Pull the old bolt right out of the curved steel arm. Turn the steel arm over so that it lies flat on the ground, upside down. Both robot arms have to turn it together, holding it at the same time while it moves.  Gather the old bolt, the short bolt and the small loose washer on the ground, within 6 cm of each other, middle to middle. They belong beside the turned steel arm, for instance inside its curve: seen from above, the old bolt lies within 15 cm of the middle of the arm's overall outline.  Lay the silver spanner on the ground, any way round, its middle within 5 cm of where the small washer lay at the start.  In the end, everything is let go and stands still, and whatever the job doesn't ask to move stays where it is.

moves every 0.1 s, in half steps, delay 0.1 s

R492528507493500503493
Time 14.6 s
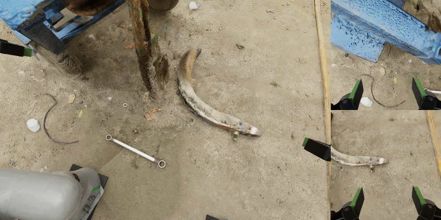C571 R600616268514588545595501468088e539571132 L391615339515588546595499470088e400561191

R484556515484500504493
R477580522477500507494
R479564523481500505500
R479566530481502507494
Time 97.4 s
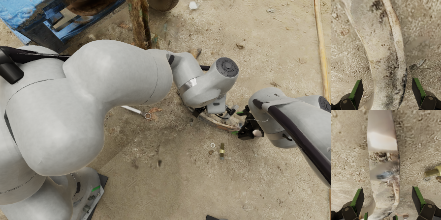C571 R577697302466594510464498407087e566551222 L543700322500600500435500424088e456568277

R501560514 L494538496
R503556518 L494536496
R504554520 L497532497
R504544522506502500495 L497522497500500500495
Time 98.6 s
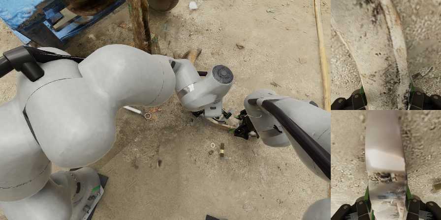C571 R578705303467594512464499407058e567555228 L542708321499600499435499424065e459571279

R497522508
R497522508
R497522508
R497522508
R497516508 L501484502
R497510508 L501470502
R506506504 L508458499
R513500499 L517446493
R539500489 L543446483
R565500479 L567446474
R591500468 L595446463
R608500464 L612448458
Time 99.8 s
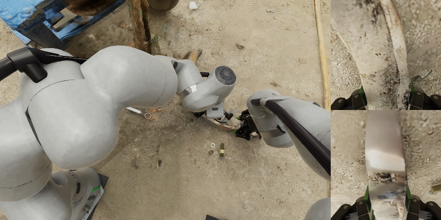C571 R582705301465593512464498407058e568555228 L546708319498600499435498424065e461572278

R606500464 L612448462
R500500500500500500490 L500500500500500500490
R500500500 L500500500
R488500507 L487500505
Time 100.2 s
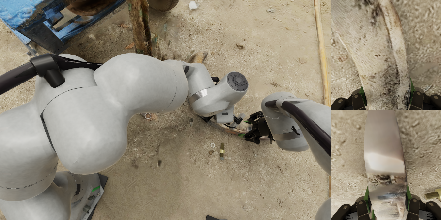C571 R588705298464592512465498406057e571555227 L552708316498600500436499423065e464574277

R488500507 L487498505
R488500507 L486496503
R488500507 L486496501
R488500507 L486496501
R501494502 L492482497
R516488496 L501470491
R535486490 L515462483
R554482485 L532454477
R575482477 L550454469
R590482473 L567454467
R599482472 L577454467
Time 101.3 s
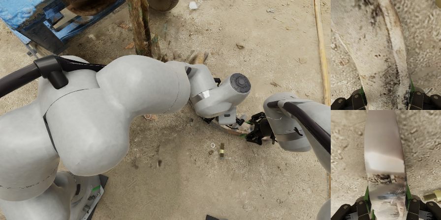C571 R592705296464593510466497406057e572555227 L555708313498600500437499423065e466576276

R602482475 L581454472
R584482484 L562454482
R578484491 L558454488
R500500500500500500490 L500500500500500500490
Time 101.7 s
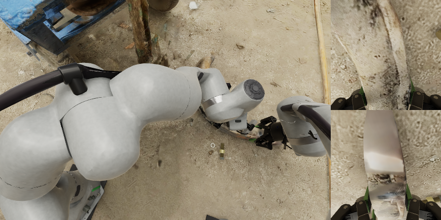C571 R600705292464593510466497406058e574555226 L563708309498600500437499423065e470579275

R500500500 L500500500
R497498499
hold
R497498499500500500530 L498500501500500500523
